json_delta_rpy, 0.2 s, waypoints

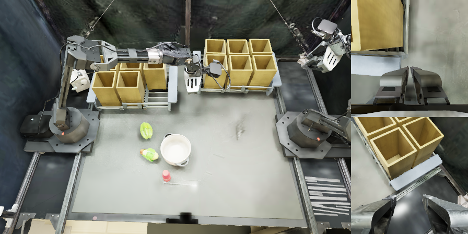R 212 -446 216, 39 41 -82, 82 -55 11, 40. L 195 -35 75, 13 -21 -97, -99 -2 -13, 2. Camera -380 9 831, 49 4 -87, 4 -100 -3

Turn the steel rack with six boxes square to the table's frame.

{"right": {"position": {"x": 0.0, "y": 0.3, "z": -0.2}, "rotation": {"roll": 0.0, "pitch": 0.0, "yaw": 0.1}}, "left": {"position": {"x": -16.9, "y": 2.1, "z": 43.5}, "rotation": {"roll": -0.6, "pitch": 0.1, "yaw": -0.5}, "grip": 0.31}}
